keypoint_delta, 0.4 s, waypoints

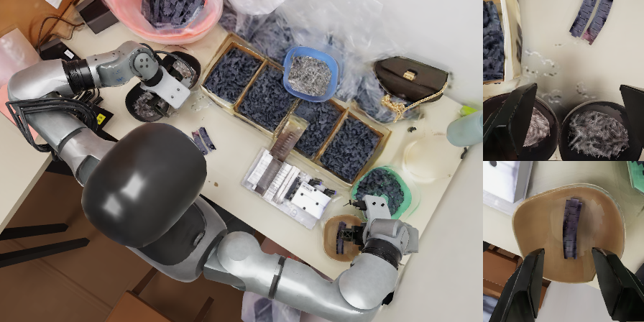R 263 770 -69, -20 98 -5, 97 18 -18, 41. L -158 749 252, 29 93 -24, -63 0 -78, 70. Camera 848, 0 99 14, 100 0 0

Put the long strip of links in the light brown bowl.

R496444498497500495505501493 L500500500497500496503500503
